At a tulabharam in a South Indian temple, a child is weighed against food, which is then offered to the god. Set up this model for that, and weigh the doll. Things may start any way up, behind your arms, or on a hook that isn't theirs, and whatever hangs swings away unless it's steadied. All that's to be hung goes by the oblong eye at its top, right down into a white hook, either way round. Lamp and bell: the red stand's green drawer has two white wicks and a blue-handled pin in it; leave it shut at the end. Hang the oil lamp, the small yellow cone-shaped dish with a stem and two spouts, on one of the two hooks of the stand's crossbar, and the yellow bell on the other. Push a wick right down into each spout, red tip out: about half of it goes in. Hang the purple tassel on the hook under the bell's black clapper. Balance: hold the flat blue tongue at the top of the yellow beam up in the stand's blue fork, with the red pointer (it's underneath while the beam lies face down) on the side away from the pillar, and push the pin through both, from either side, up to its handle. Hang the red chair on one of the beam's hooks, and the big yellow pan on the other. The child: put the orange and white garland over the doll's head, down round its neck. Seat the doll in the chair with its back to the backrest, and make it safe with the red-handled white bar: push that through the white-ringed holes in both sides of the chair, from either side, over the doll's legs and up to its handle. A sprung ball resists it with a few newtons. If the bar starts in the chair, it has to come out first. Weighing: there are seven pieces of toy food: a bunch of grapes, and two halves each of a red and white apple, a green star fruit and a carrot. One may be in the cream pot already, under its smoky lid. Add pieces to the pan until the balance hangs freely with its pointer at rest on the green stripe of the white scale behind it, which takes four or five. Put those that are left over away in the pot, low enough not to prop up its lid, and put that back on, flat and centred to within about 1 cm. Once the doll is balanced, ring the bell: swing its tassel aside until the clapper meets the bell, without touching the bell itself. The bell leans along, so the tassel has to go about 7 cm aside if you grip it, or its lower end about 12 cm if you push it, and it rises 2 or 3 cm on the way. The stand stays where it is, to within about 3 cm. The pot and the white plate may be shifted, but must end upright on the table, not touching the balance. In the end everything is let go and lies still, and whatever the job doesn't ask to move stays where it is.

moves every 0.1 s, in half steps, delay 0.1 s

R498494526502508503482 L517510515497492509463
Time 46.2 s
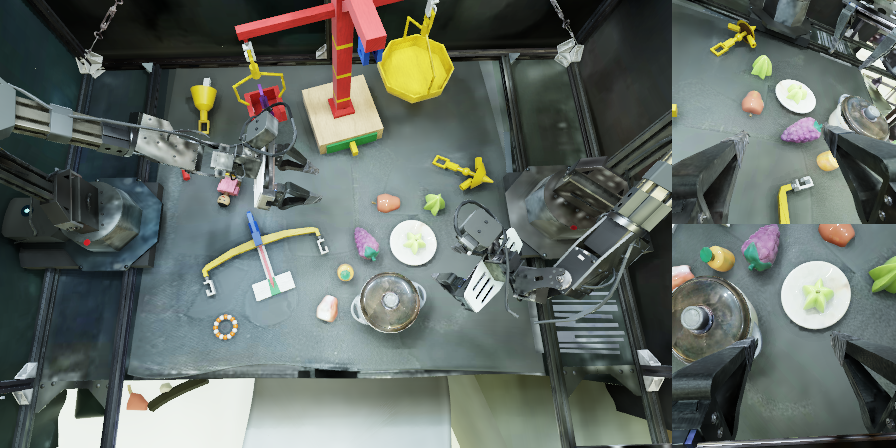C573 R552680286446579528563516576063 L495672321593536493508462408062

R496488551505516507482 L537518530494484516463
R493478575508524512489 L554518543492478520476
R492474588509530513500 L559516547490476521494
R492478571508524512500 L546510539494480516500
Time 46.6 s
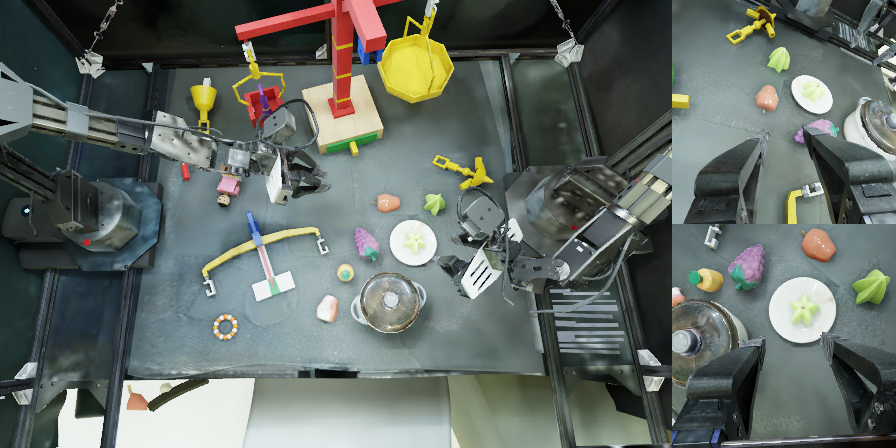C573 R551678295446576537570516570046 L501677327588548501523459412027

R492478571508522512500 L542504537495480513500
R494478577511524512500 L542506537495478513500
R495476581509524513500 L542506537493478514500
R497474584512524514500 L541504532493478514500
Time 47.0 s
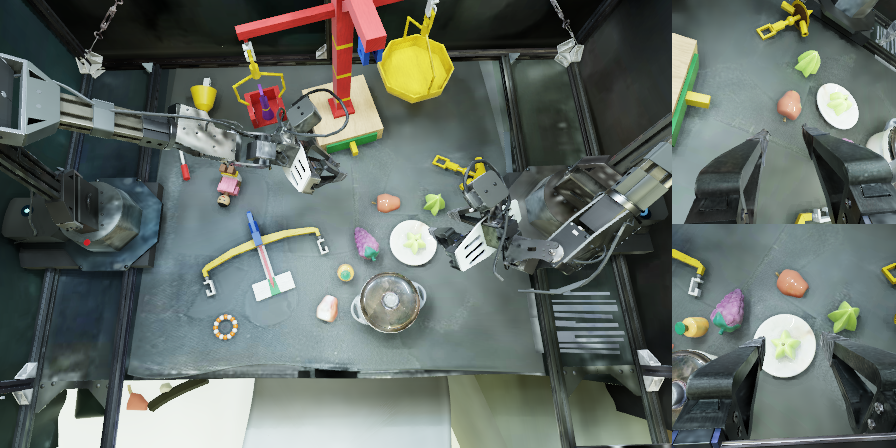C573 R550675307447570548577517561046 L507681333581557510539460417026

R495470585513524515500 L541502535493476514500
R499472583515524514500 L537502533495478513500
R497470584515524514500 L533500533498476511500
R497468584517524515500 L534498535501478512500
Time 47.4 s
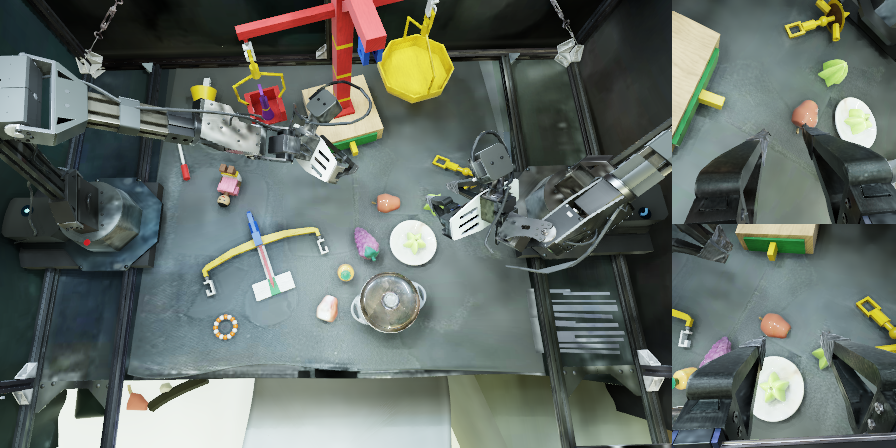C573 R549671321448562559583520552046 L511684338572567517555459428026

R499468583517522515500 L531498535501480512500
R500466585518522512500 L529496531498478511500
R500464585518520512500 L528496530496476512500
R500466582520520511500 L526494528495474511500
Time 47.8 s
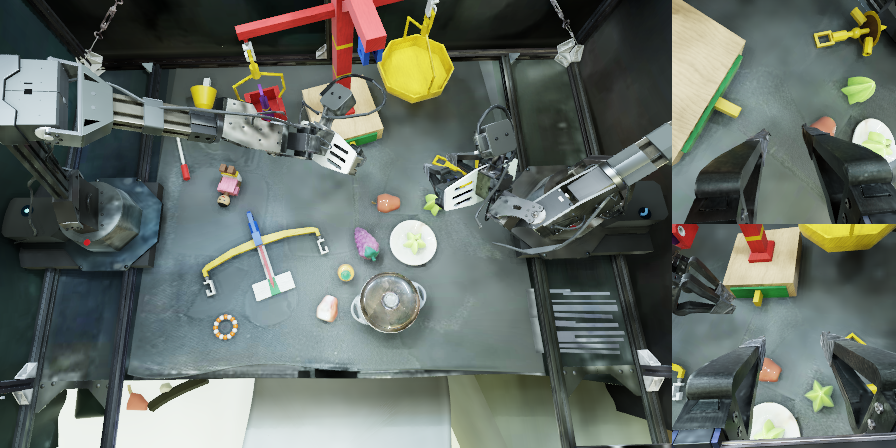C573 R548666335452551571587521544046 L515687344562574526568464436026

R500464582522518511500 L524496525495474511500
R501464584523518509500 L520492523497474509500
R500466582522516507500 L520490523497474509500
R500466582524514503500 L517490522497474509500
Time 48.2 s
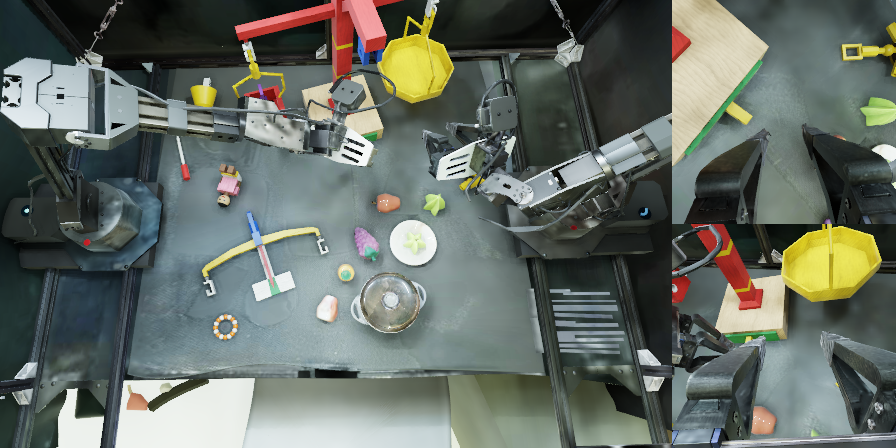C573 R548660349457540581590521538046 L517690348551580532581469450026

R500466585526514502500 L516490520496474508500
R501468579524512500500 L515488519497474507500
R500470582523512499500 L512490518497472509500
R499470583525510495500 L513488515497468509500
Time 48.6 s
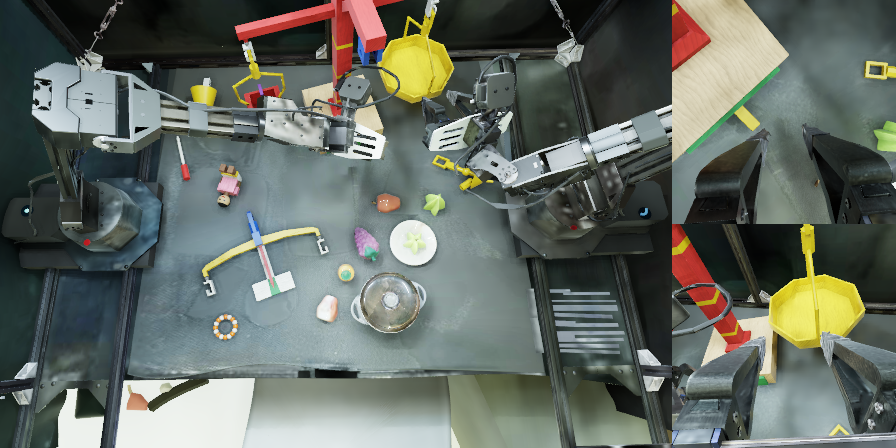C573 R547656362462528588593516534046 L518692351539585537590474465026

R497474570521508495500 L511484512497474507500
R493474565518506495500 L508484512498472508500
R490476560517504496500 L508484512498472508500
R494476555514504495500 L506482508500474507500
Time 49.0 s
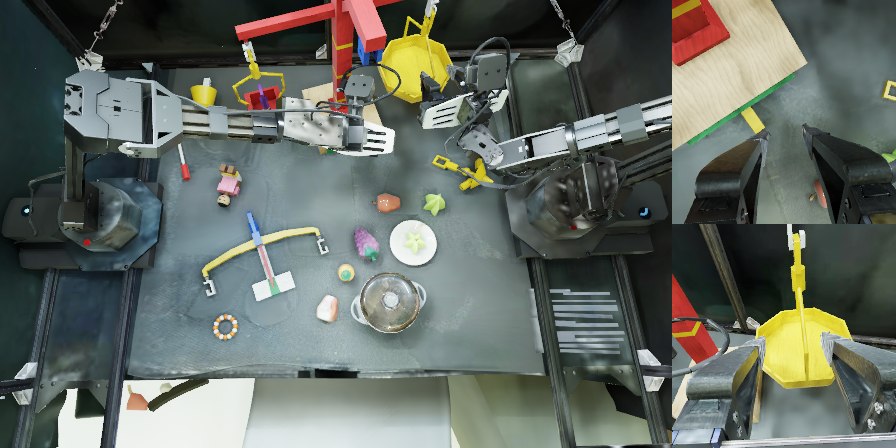C573 R547653374467519592594507533046 L518693352525588540597481482026

R496480547514504495500 L506480505501476504500
R495482539511504495500 L503478505501476504500
R495482535509502496500 L503478505501478504500
R495482532508502497500 L503478505499482503500
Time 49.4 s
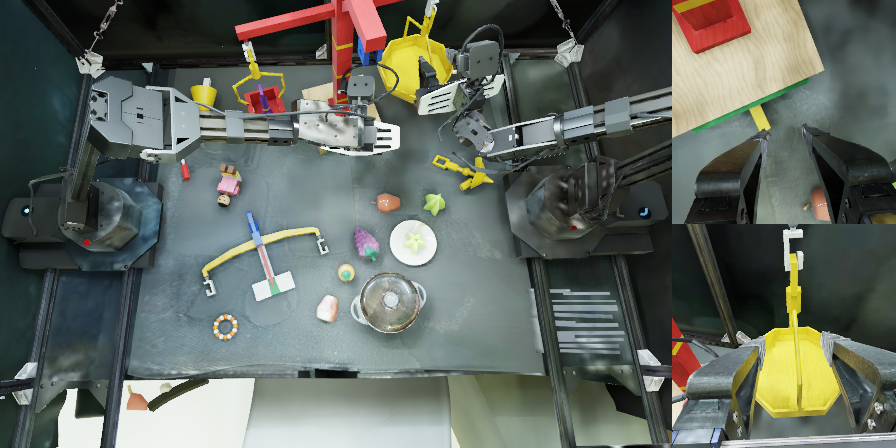C573 R547652380468515594595501532046 L517694353513590542599487496026

R496486522 L505476504502490499500
R499488516 L502476503502480503500
R498486508 L499476503502472506500
R498488508 L497476499502476506500
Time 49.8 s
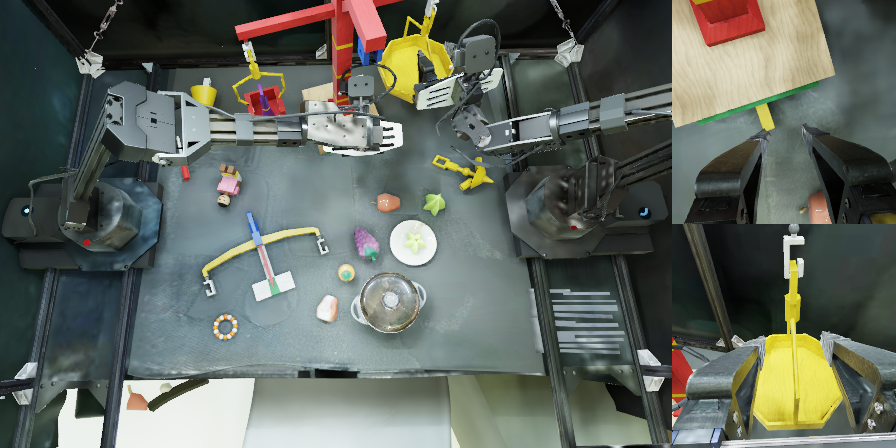C573 R547652382468514594595499532046 L516695353504591542599492508026

R498488508 L496476498501478504500
R498486508 L496476498502478503500
R499490506 L496474498503476505500
R501494504 L497474499502480503500
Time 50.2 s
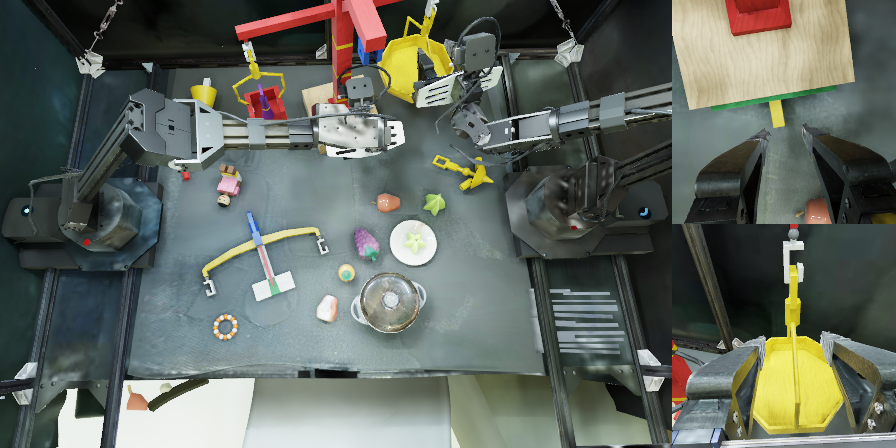C573 R546651383469514594595500532046 L515695352493591542598498521026

R501496502 L502472499503488501500
L506474501501494497500
L505476504
L506476505
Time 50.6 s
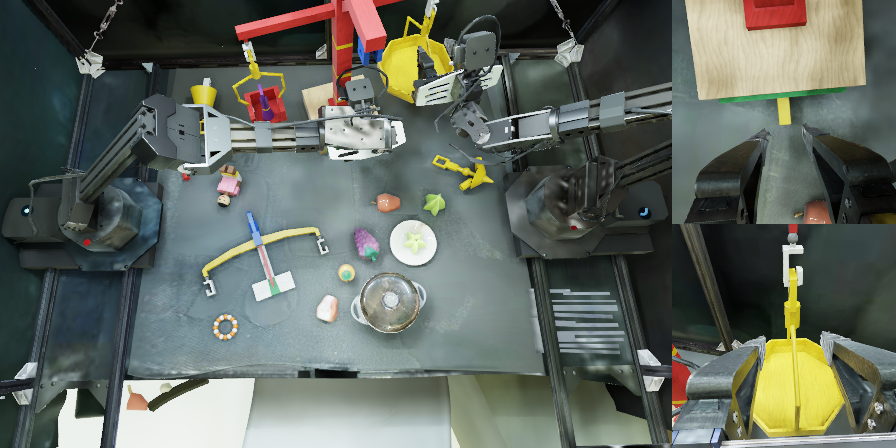C573 R547651383469513594595500531046 L514695352489591541597500525026

L506476505
L505476504
L504480502
L504480502
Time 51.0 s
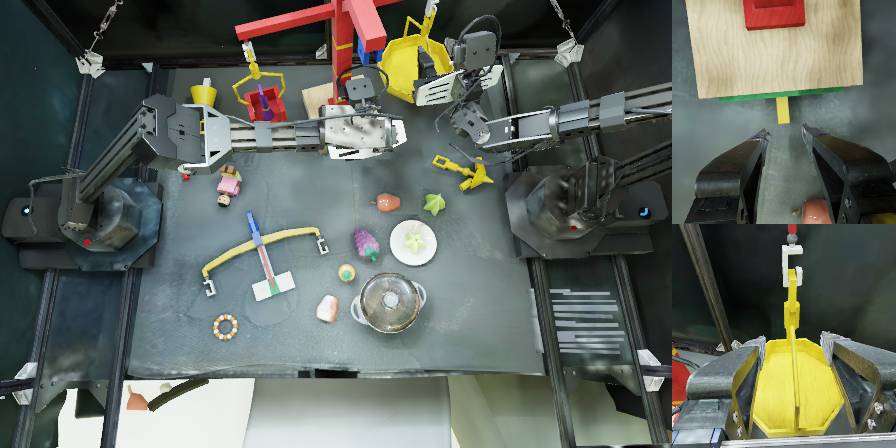C573 R547651383469513594595500531046 L514695352489591541597500526026

L504482502
L503484501
L503490501
L503494501
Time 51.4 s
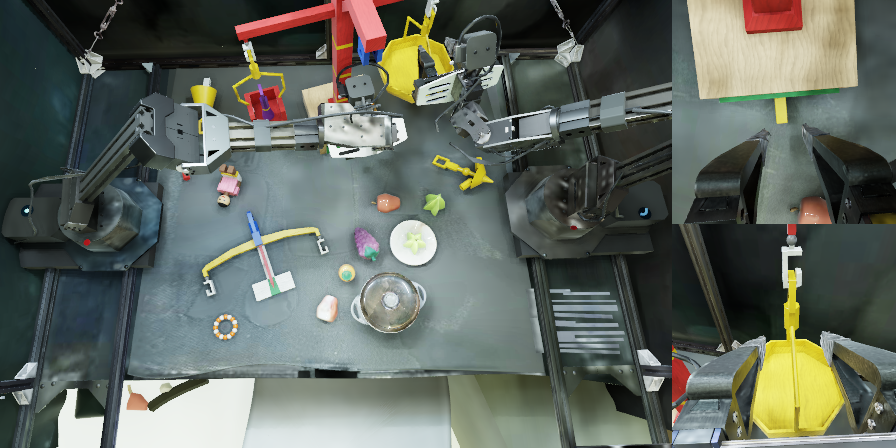C573 R547651383469513594595500531046 L515693352491591541597498526026

hold
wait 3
L498512504
L493528512501498502500
L490538514
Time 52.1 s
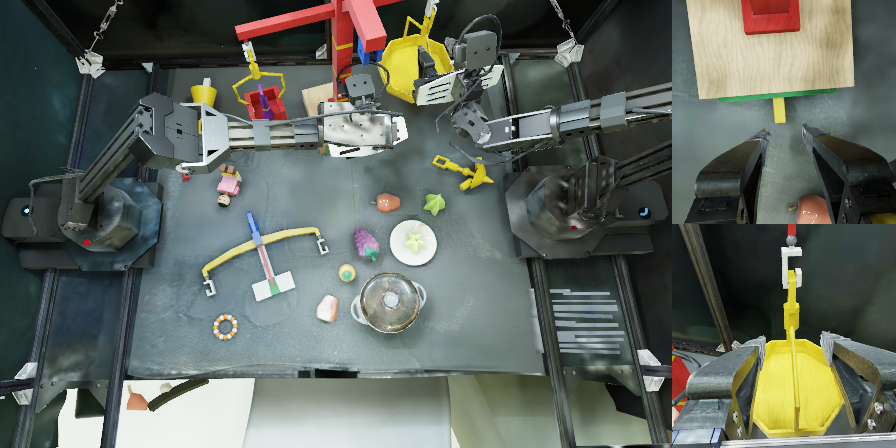C573 R547651383469513594595500531046 L515693352492590542597497526026

L484544516
L484546518
L484542516
L484540516
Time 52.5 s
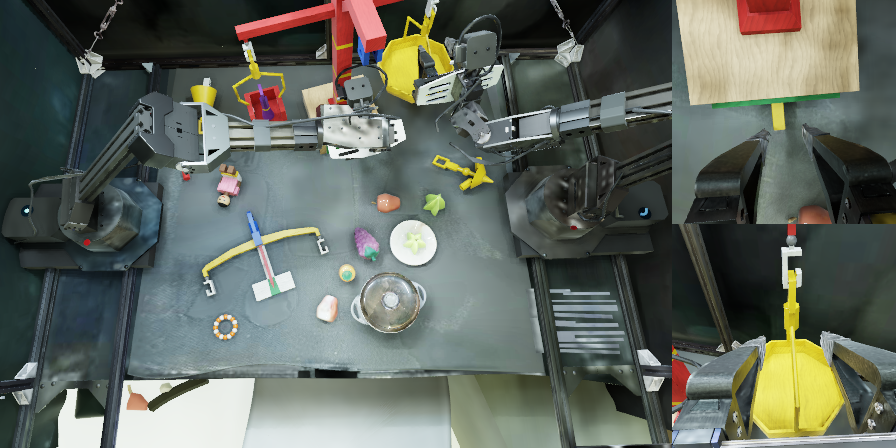C573 R547651383469513594595500531046 L515697354492590542597496526026

L483542511501496504500
L483540511499496506500
L483540511500498507500
L483542514500498507500
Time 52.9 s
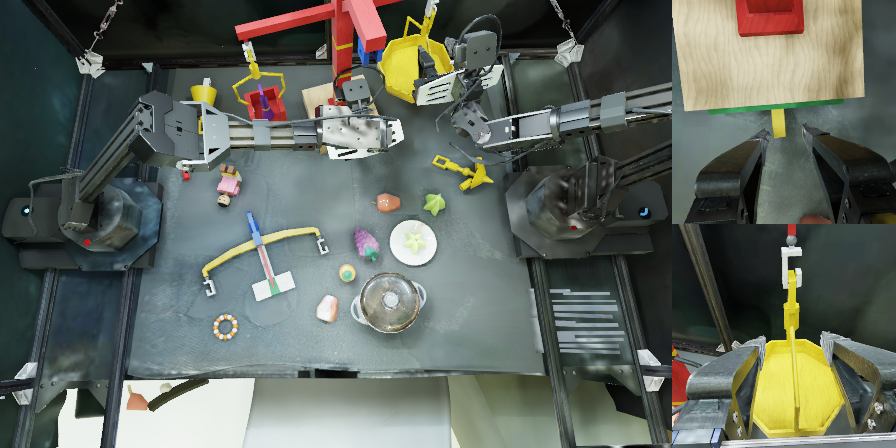C573 R547651383469513594595500531046 L515698355493590543596495526026

L482544512500498507500
L482540510498498508500
L483536507498498508500
L485534506498498508500
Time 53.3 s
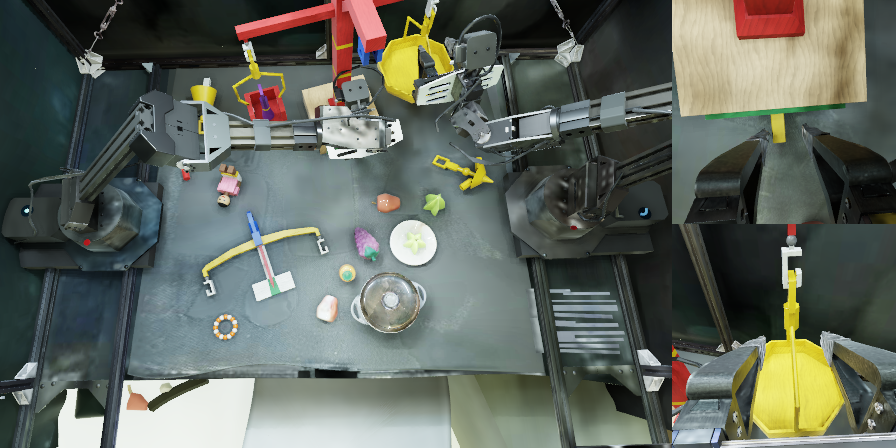C573 R547651383469513594595500531046 L514700356493590543596495526026

L485534506498498508500
L485532506498498508474
L489522505499498506474
L493516505499498503486
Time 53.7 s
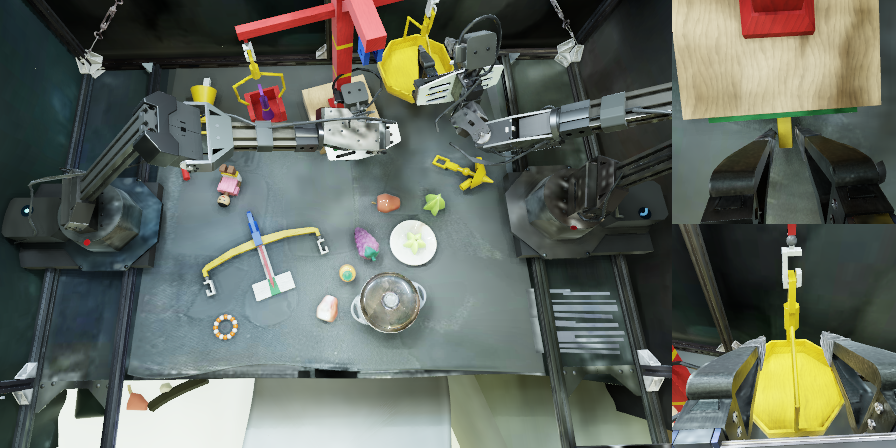C573 R547651383469513594595500531046 L513702356490590543596498527011

L498512504500500500489
L498512504500500500489
L496514505499500503489
L496516505
L496514505
L498514504
L498514504
L496514505
L496514505
L497514502
L496514505
L496514505
L496514505
L496514505
L496514505
L496514505
L502508489500500500490
L511498470
L516500453
L519500439
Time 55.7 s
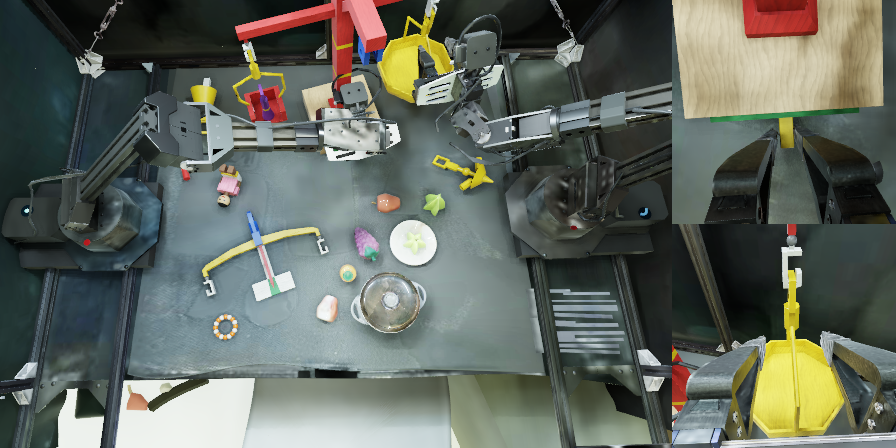C573 R547651383469513594595500531046 L513702355489590543596498528011

L523502427
L524500425
L521502428
L520500433
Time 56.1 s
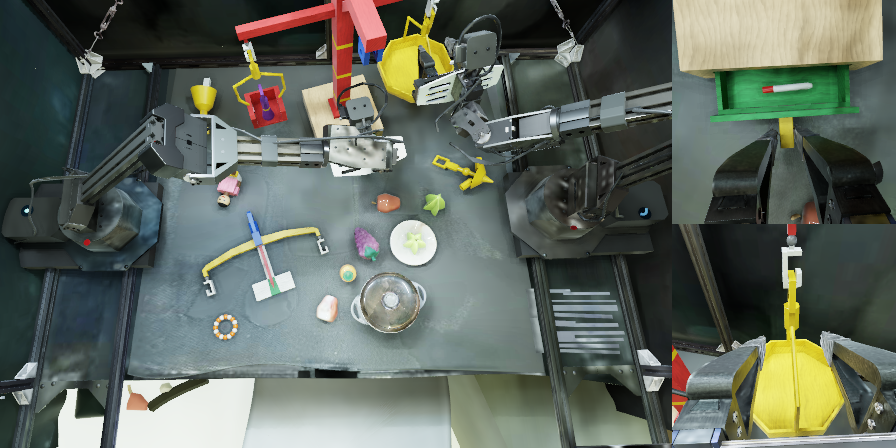C573 R547651383469513594595500531046 L516702345490590543596498528011

L516502445
L515500451
L513498459
L512500460
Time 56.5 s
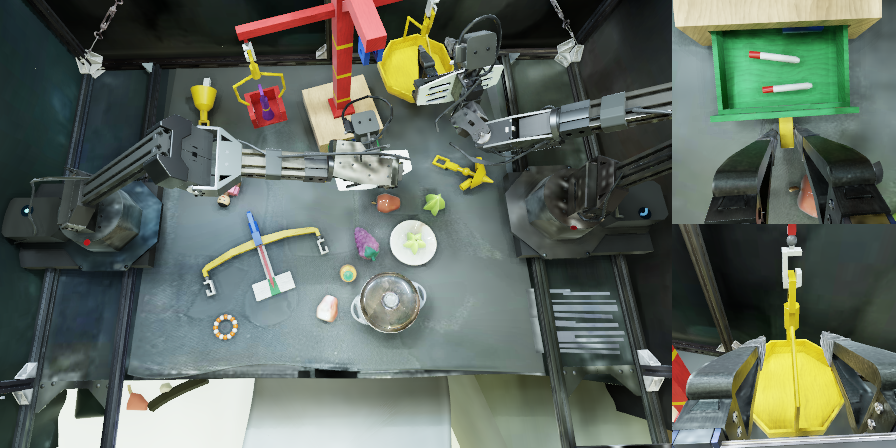C573 R547651383469513594595500531046 L518702339490590543596498528011

L510502464
L507500471
L509500470
L510500469
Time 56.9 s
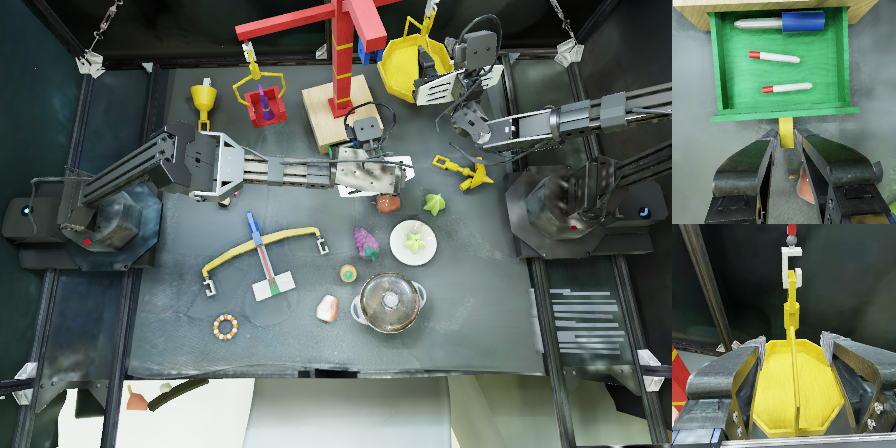C573 R547651383469513594595500531046 L519702336489590543596498528011

L508500466
L509500470
L506500474
L505500479
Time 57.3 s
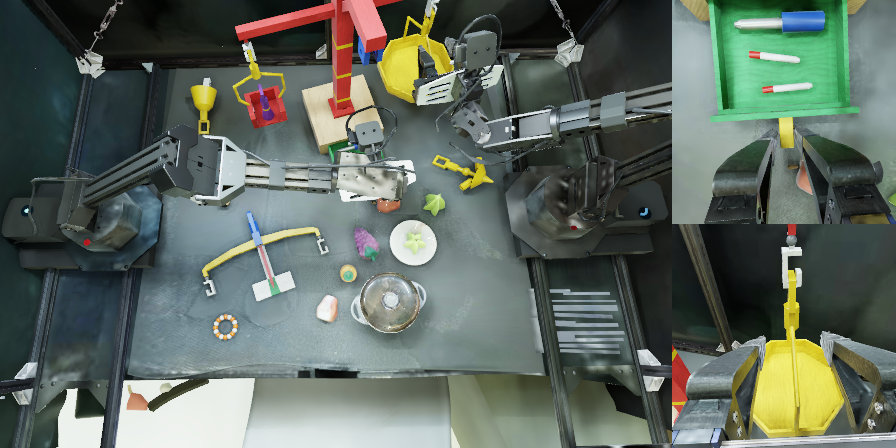C573 R547651383469513594595500531046 L520702334489590543596498528011

L505500482
L505500482
L505498482
L502500489
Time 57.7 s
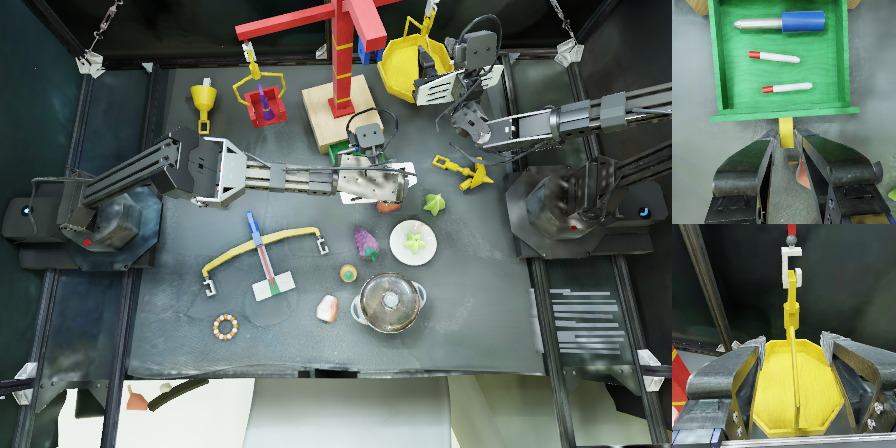C573 R547651383469513594595500531046 L520702333490590543596498528011

L502502492
L502500492
L502500492
L502500492
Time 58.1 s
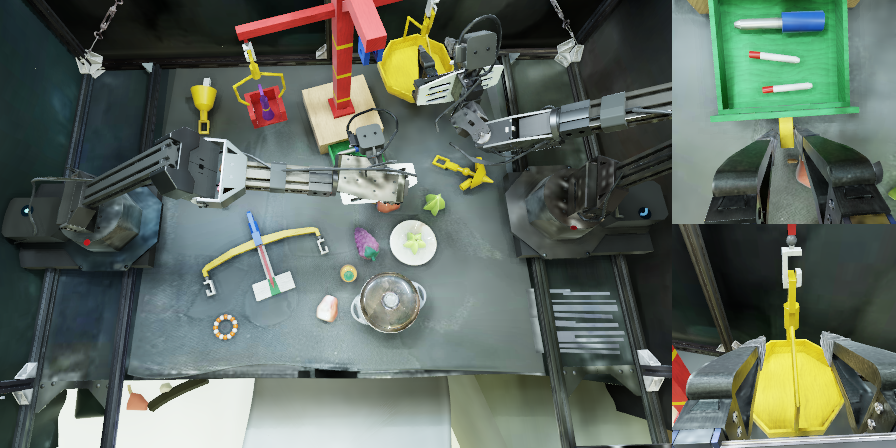C573 R547651383469513594595500531046 L520702333490590543596498528011

L502500492
L502500492
L502500492
L502500492
L503500493
L501500494
L501500494
L501500494
L501500494502502499514
L501500494500502500509
L501500497501502502507
L494498523
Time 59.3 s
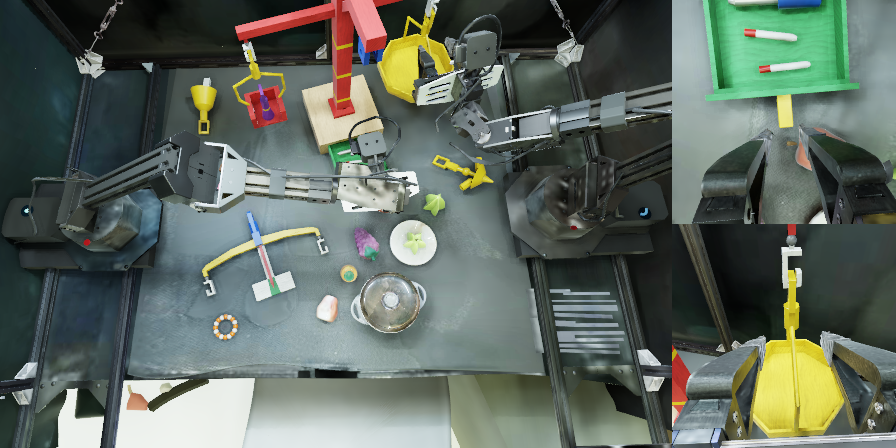C573 R547651383469513594595500531046 L521703325493590542597497524020

L492496544504494502500
L494498541503494501500
L495498525
L497498507
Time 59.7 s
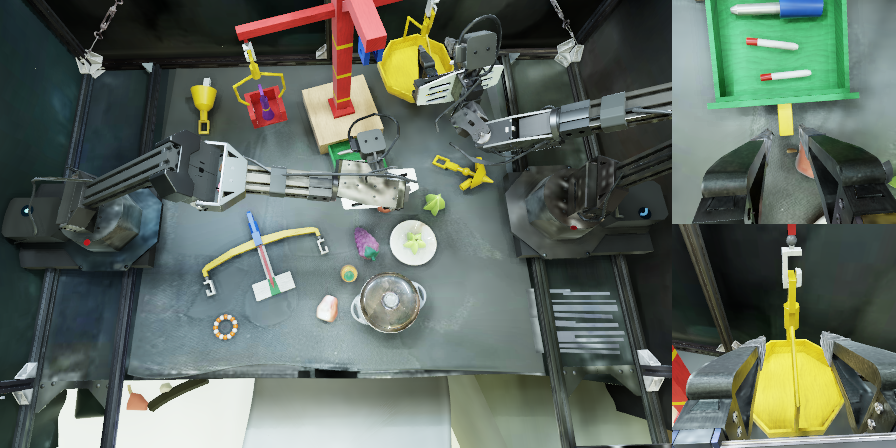C573 R547651383469513594595500531046 L520702332491590543596497528020

hold
L501496497
L501496494
L501498494
L499498496
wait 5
R495500511
R493500522
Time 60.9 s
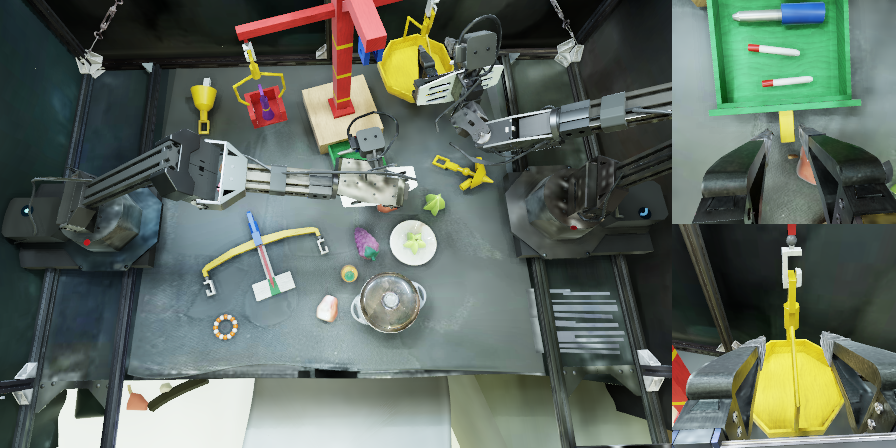C573 R546651383469513594595500532046 L520703332490590543596498527020

R490500536
R488498540
R489496534
R490496528
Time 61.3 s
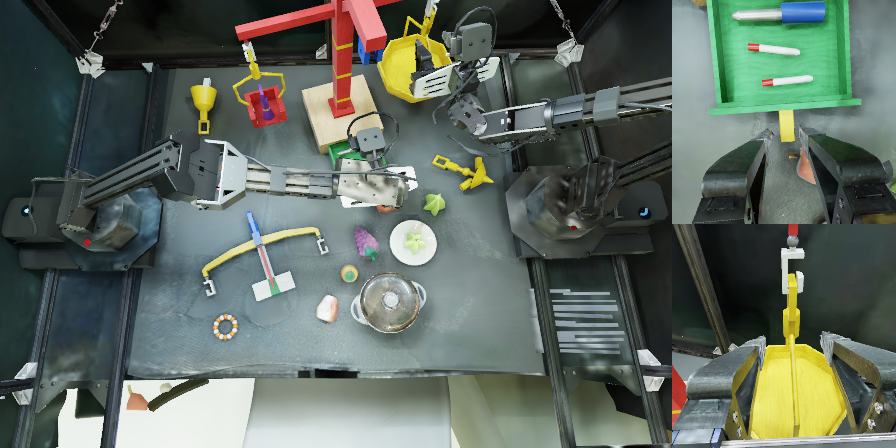C573 R546651389469514594595499531046 L520703331490590543596498527020

R490496524501500504500
R491496523
R492496520
R494496516
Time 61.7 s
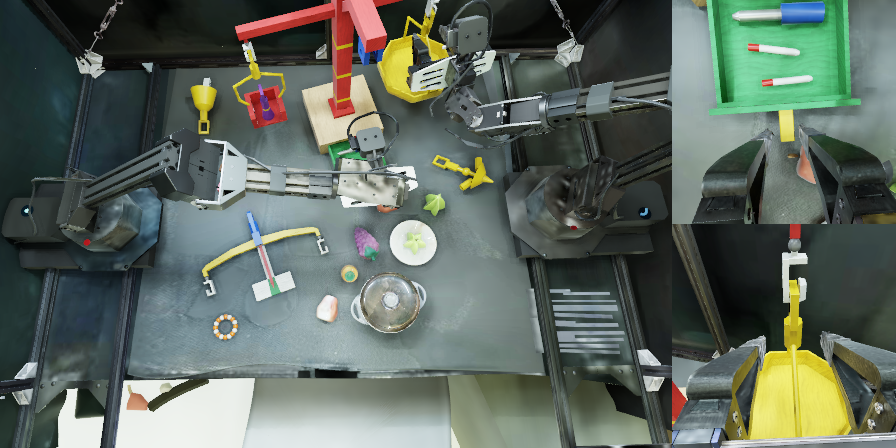C573 R545652392468513594595499532046 L520702331490590543596497527020

R495496513
R493494514
R495494518
R496494515
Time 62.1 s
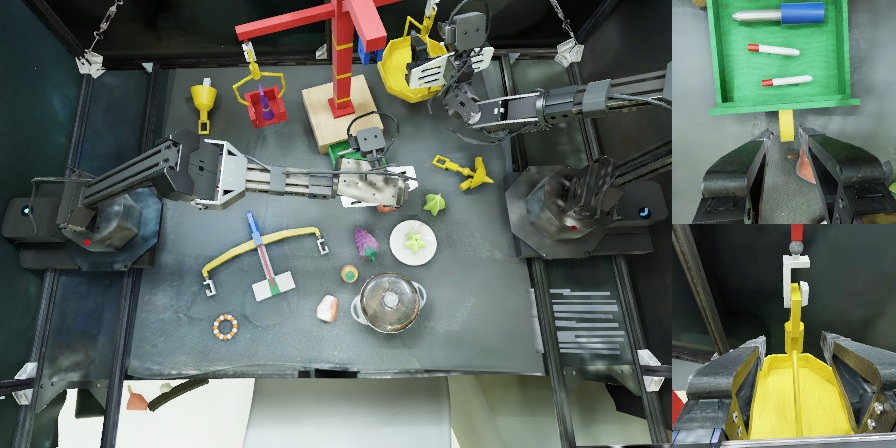C573 R544652393468513594595499532046 L520702331490590543596497527020

R496496512
R496494508
R497496507
R497494507
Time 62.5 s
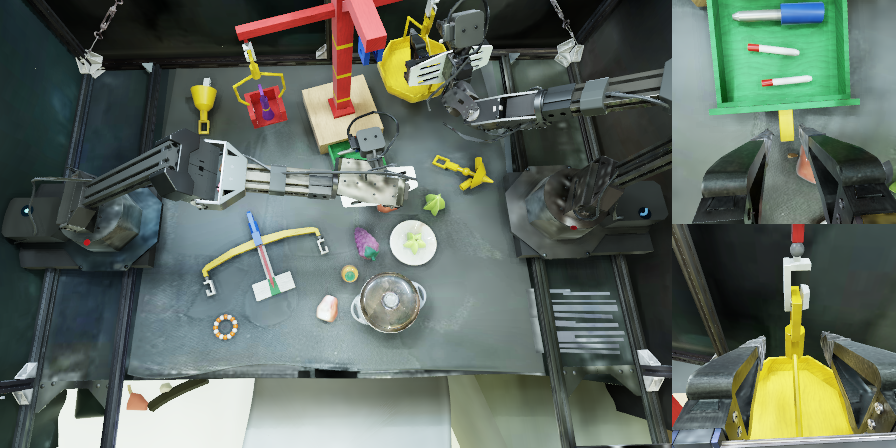C573 R544652394468513594595499532046 L520702331490590543596497527020

R499494506502500503460
R499496506501500502460
R499498503501500502468
R498500501500500500486
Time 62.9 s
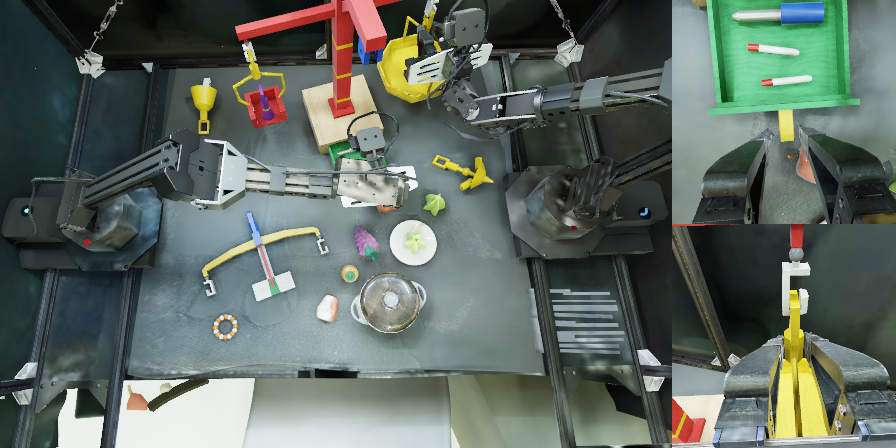C573 R544651395468513594595500532015 L520702331490590543596497527020

R500500500500500500486
R500500500500500500486
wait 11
R500492500
R500486500
R499480498
R498472497
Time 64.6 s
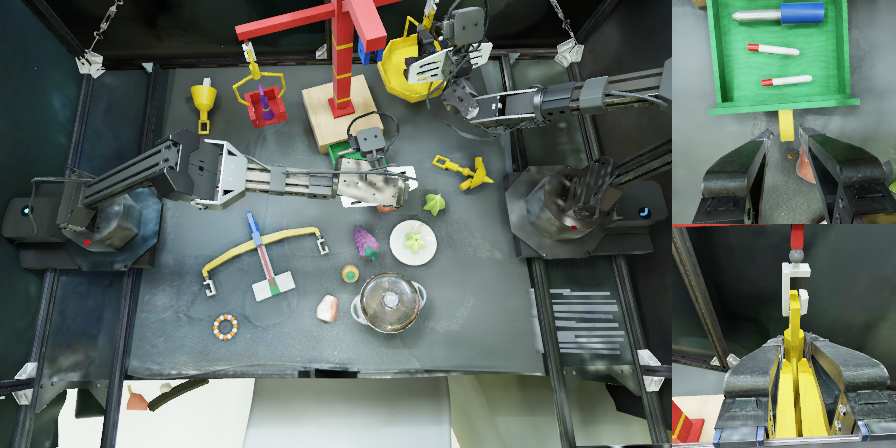C573 R544651395469514594595499532015 L520702331490590543596497527020

R495476496
R495484496
R495488496
R495490496
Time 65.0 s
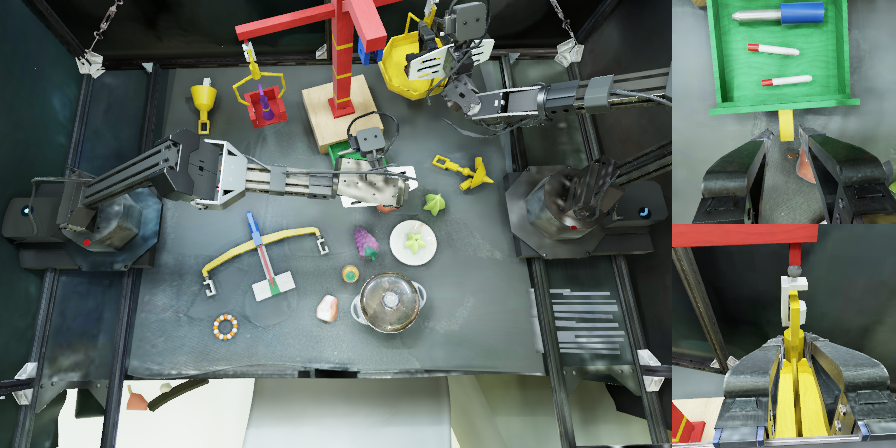C573 R544649395469514594595500531015 L520702331490590543596497527020

R495488496
R496492498
R498494497
R496496498
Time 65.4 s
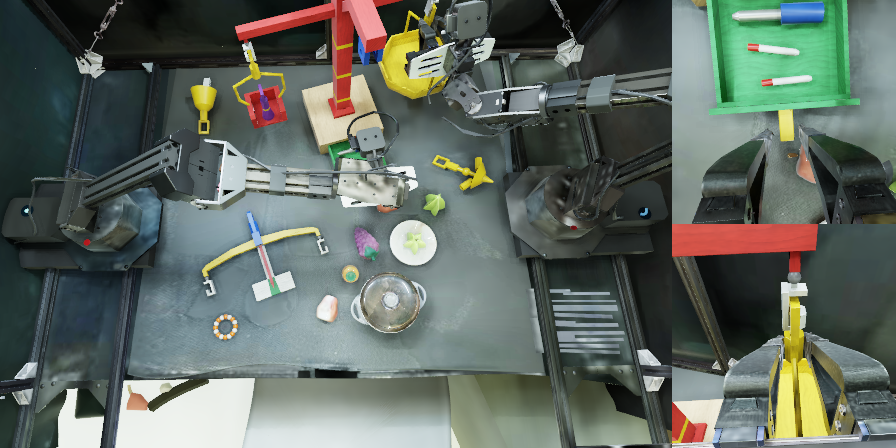C573 R544648395469513594595500531015 L520702331490590543596497527020

R498498497
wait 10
R502502503
R502504503
R505506504
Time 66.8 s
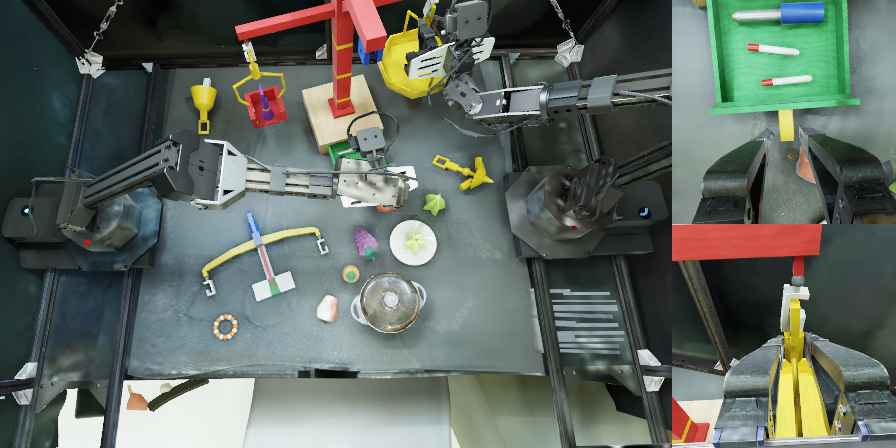C573 R543647394468512594595500532015 L520702331490590543596497527020

R504504502
R511508505
R517506508
R524508508
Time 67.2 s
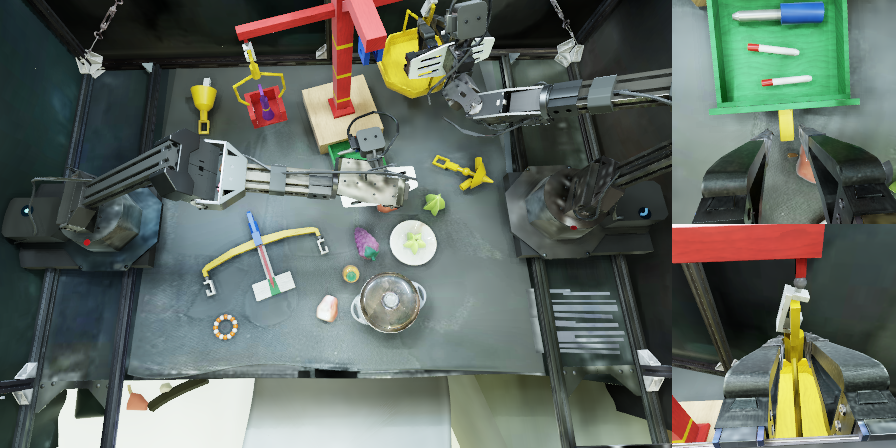C573 R543647394467512594594500533015 L520702331490590543596497527020

R534508511
R528506510
R526506509
R524508508
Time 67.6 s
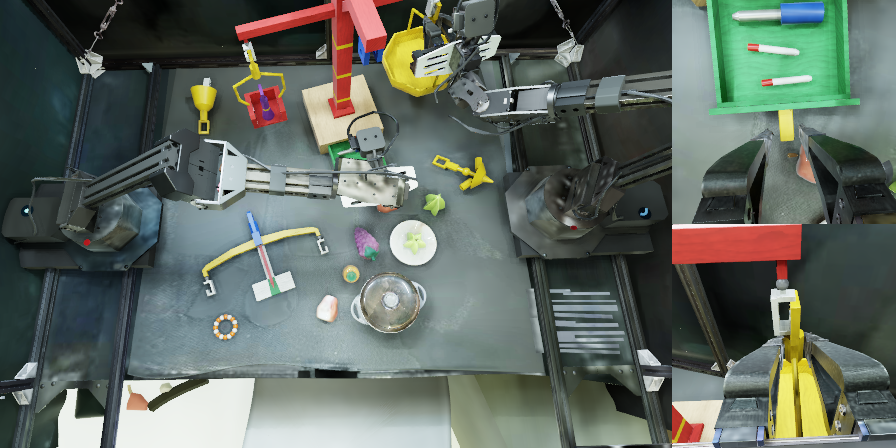C573 R546647395467512594594500533015 L520702331490590543596497527020

R526508509
R519508506
R519510506
R519510506
